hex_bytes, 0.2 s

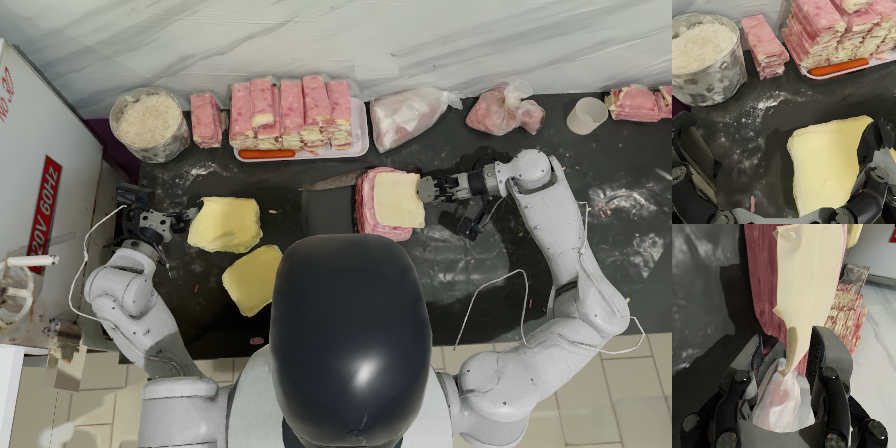R 209 1009 435, -88 46 -3, -46 -89 -3, 39. L -359 926 402, 23 27 94, 97 -1 -23, 120. Camera 1082, 0 94 34, 100 0 0

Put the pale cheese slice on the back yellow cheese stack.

80381F81268F7EF811BBB800800800800800800000
